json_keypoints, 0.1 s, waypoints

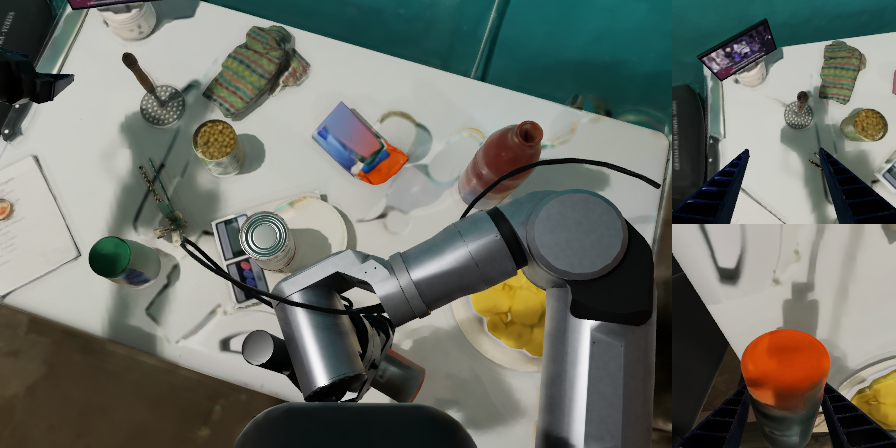R 158 -75 90, -13 -22 -97, 87 -49 0, 62. L 558 382 257, 55 -26 -79, -42 -91 0, 72. Camera 183 -14 910, 23 0 -97, 0 -100 0
{"right": {"points": [173.8, -47.6, 205.9, 122.6, -54.5, 90.1, 194.1, -94.5, 89.8]}, "left": {"points": [491.2, 413.5, 351.6, 538.1, 340.9, 256.5, 577.1, 424.1, 256.6]}}

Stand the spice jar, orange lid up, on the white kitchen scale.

{"right": {"points": [176.6, -52.1, 211.2, 145.7, -62.9, 94.0, 183.0, -80.8, 93.1]}, "left": {"points": [491.2, 413.4, 351.3, 538.0, 340.7, 256.1, 577.1, 424.4, 256.3]}}
